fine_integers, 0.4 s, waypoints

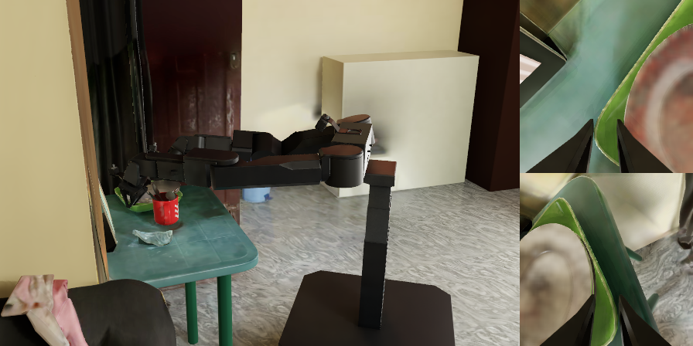R 840 4 42, 43 55 -72, 22 -84 -50, 24. L 831 249 46, 33 -12 -94, -17 -98 7, 23. Base. Camera -67 1862 813, 24 -91 -34, -97 -26 0
84018,428,4194,-24817,-1160,-6507,2410,83080,24883,4591,29878,-2308,5231,2342,0,0,0

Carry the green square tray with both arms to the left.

83802,577,3402,-24951,-1100,-6465,0,82837,24878,4105,29916,-2418,5301,0,0,0,1
